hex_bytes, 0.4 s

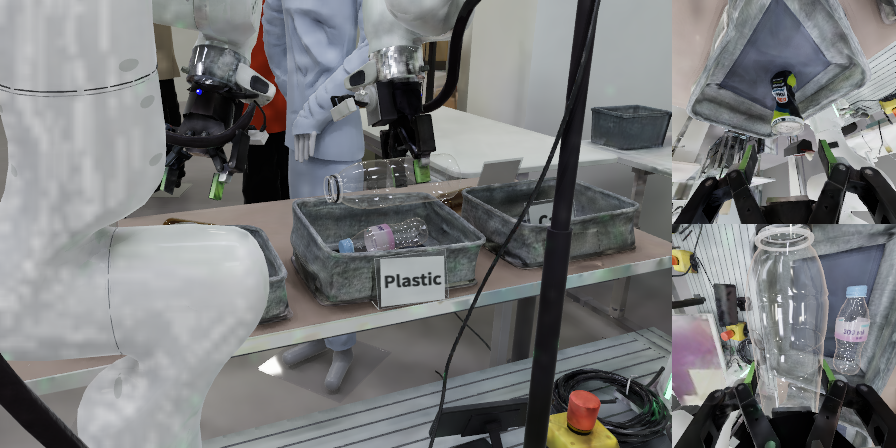R 124 274 940, 12 94 -33, -34 35 87, 75. L -215 259 831, -19 86 -46, 92 0 -39, 81. Camera 438, 0 34 94, 100 0 0

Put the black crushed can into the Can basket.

7FF8A899480080080067D813821957800800800089
